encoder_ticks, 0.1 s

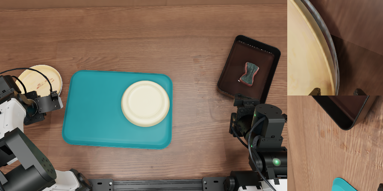R joints 0 36 31 -37 -3 89, 244 -246 170, 76 2 -65, -65 -2 -76, 69. L joints 34 94 53 -33 5 106, 284 423 50, 29 7 -95, -91 -28 -30, 26. Camera 27 41 900, 33 0 -94, -2 -100 -1
2049,2463,2401,1626,2016,3066,69,2430,3119,2655,1669,2102,3251,26

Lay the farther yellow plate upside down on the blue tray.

2049,2463,2401,1626,2016,3066,70,2430,3120,2655,1670,2103,3251,0
